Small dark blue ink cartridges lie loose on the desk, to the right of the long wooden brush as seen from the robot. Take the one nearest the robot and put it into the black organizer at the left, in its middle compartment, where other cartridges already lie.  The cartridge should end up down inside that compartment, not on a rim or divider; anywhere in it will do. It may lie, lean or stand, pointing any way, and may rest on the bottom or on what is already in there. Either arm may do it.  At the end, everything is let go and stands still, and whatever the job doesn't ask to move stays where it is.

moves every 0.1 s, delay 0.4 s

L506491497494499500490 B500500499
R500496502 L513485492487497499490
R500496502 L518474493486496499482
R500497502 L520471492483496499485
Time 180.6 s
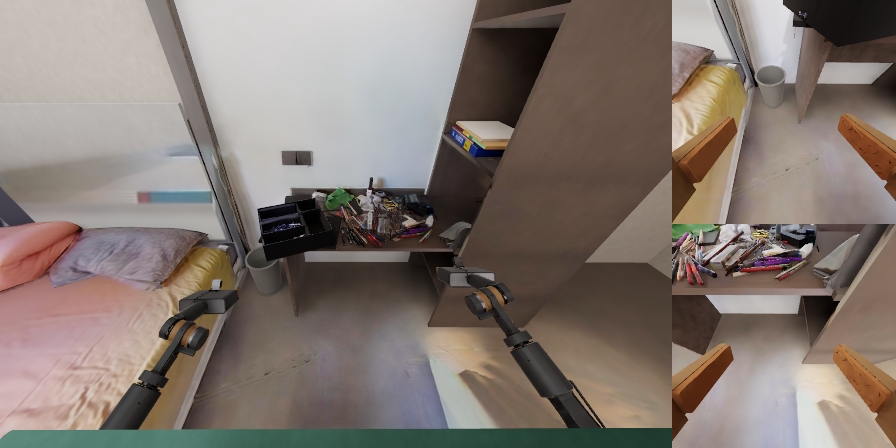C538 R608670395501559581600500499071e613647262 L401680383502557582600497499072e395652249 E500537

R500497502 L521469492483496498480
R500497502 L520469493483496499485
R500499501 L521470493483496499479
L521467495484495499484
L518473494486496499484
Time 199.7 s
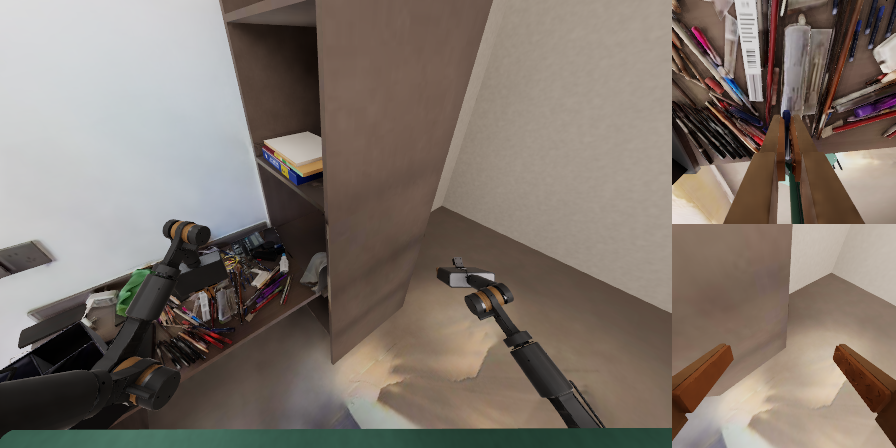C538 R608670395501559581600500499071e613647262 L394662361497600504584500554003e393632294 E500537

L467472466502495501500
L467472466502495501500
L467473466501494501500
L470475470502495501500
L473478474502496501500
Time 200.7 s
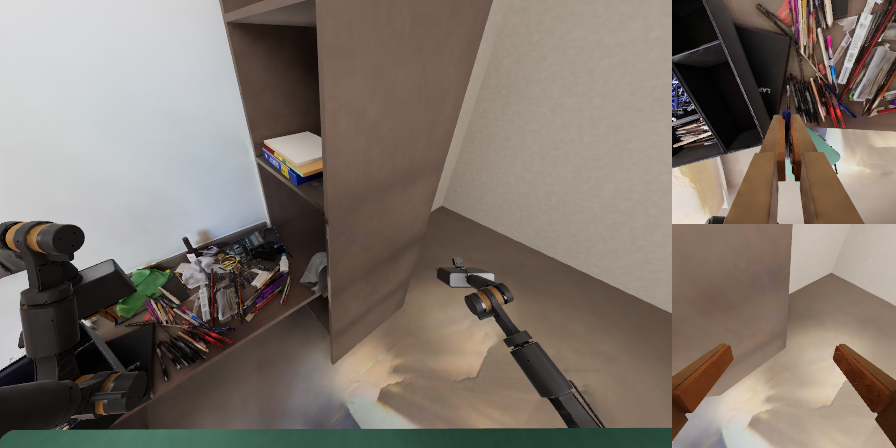C538 R608670395501559581600500499071e613647262 L361636328493599508573500568003e378633286 E500537

L497503497e498502496
L489514489499498498500e494508484
L479526477498496497500e489515469
L469534466498494497500e485519455
L460537456499492497500e482519443
L454535447500490499500e481516435
L450528441500490501500e481511432
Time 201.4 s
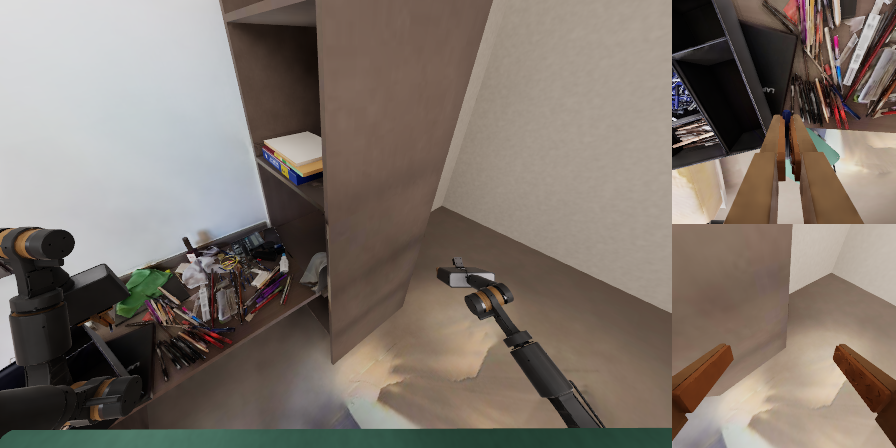C538 R608670395501559581600500499071e613647262 L357642324496600507572498569003e374636278 E500537

L448519438501491503500e481504431
L449508440501492506500e482498434
L453499446502494508500e485494441
L461493456502495508500e488492451
L471492467501497506500e491491464
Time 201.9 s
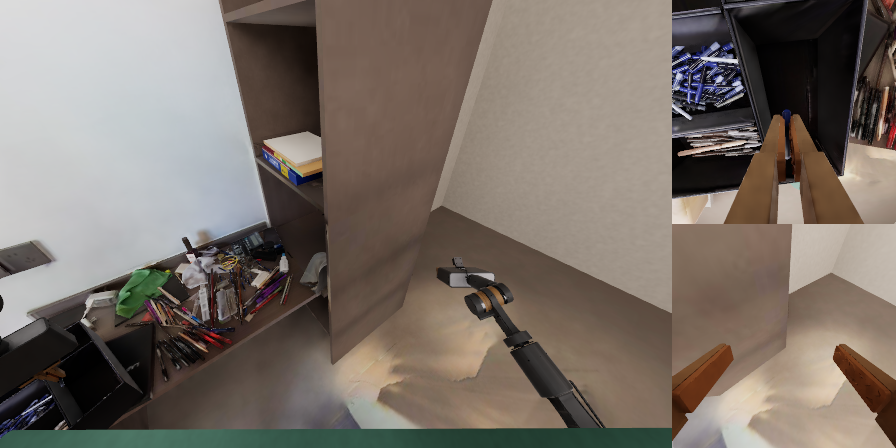C538 R608670395501559581600500499071e613647262 L332658297495600509560496580003e365642249 E500537

L483494480500499504500e495494479
L494498492e498498492
L499500498
hold
hold
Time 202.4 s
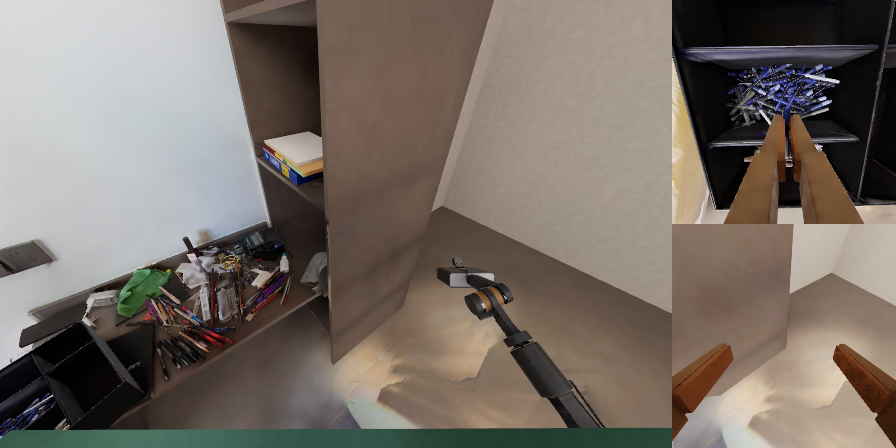C538 R608670395501559581600500499071e613647262 L314655277483598511554500584003e359640226 E500537

hold
L498506502e502501497
L495524507e507502490
L494544510e512504483
L496554507e514504480
L498552502e513503481
L500536499e509502486
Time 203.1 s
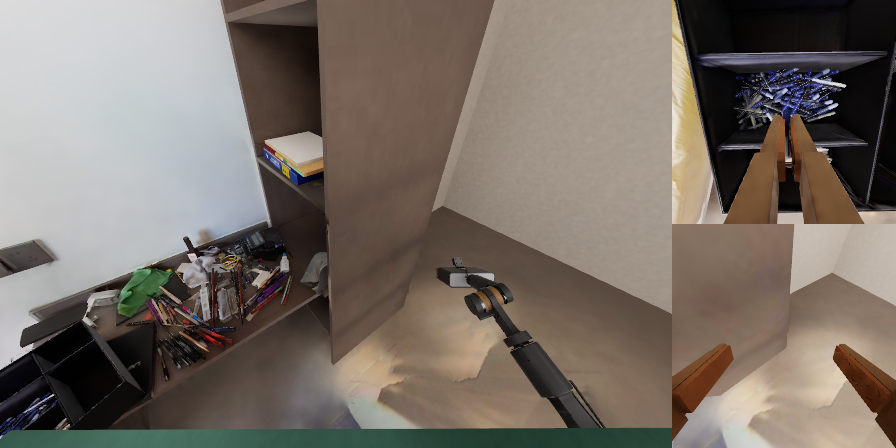C538 R608670395501559581600500499071e613647262 L312658279481597512555500584003e359640222 E500537

L501514498e504501494
L501503499
hold
hold
hold
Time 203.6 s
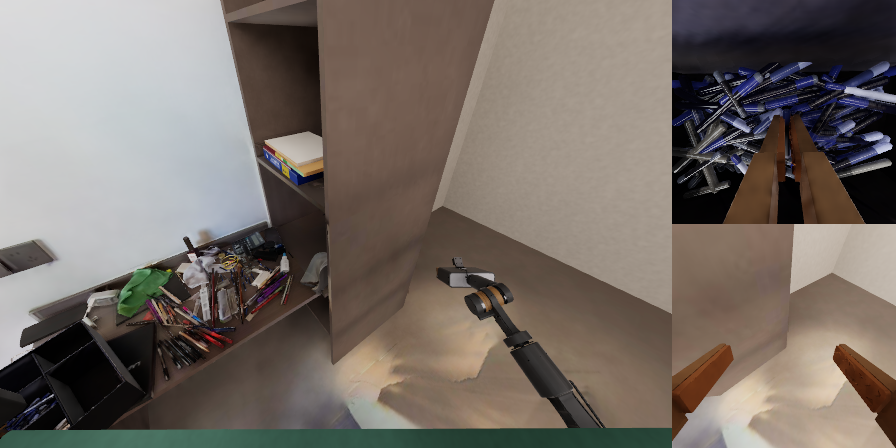C538 R608670395501559581600500499071e613647262 L310679281482598511555500584003e364641215 E500537

L500500500500500500514
L500500500500500500514
L500500500500500500507
hold
hold
hold
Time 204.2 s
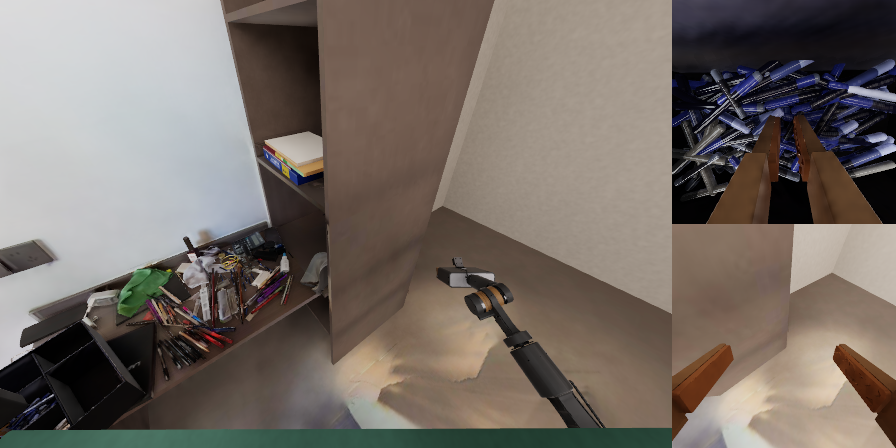C538 R608670395501559581600500499071e613647262 L310679281482598511555500584016e364641215 E500537

L500486500500500500508
L500472500500500500508
L499462501501500500516
L499455501501500501513
L498460501500500501514
L498466502500500500508
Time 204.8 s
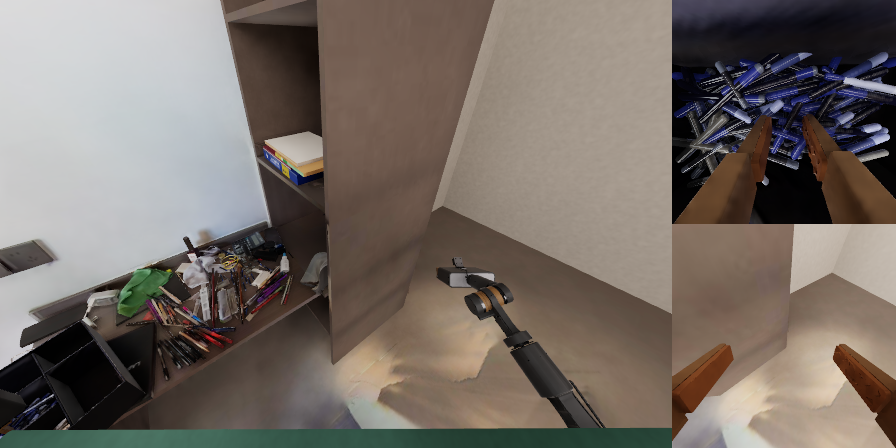C538 R608670395501559581600500499071e613647262 L311674280483598511554500584024e362640217 E500537

L498482502
L499496501
hold
hold
hold
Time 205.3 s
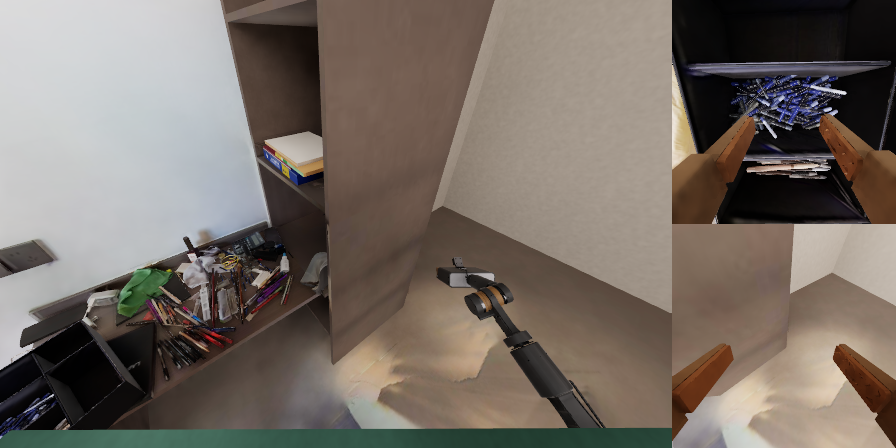C538 R608670395501559581600500499071e613647262 L310655281482598512555500584045e354636222 E500537

hold
hold
hold
hold
hold
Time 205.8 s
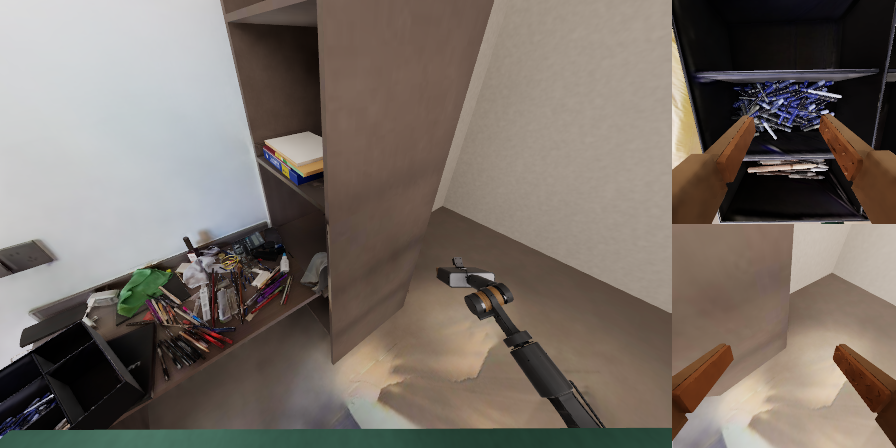C538 R608670395501559581600500499071e613647262 L310655281482598512555500584045e353636223 E500537

hold
hold
hold
hold
hold
